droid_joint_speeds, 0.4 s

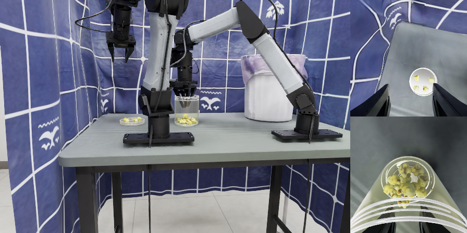R joints 55 126 109 -75 0 0, 242 115 83, -1 -2 -100, 82 -58 0, 28. L joints 28 76 80 -62 6 12, 295 367 253, 51 15 -85, 25 -97 -3, 47. Camera -663 261 204, 98 -11 -19, -12 -99 1

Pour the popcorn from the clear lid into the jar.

[0.03, -0.09, 0.34, -0.37, 0.04, -0.04, 0.71, -0.50, -0.04, -0.54, 0.48, -0.66, -0.93, 0.71]
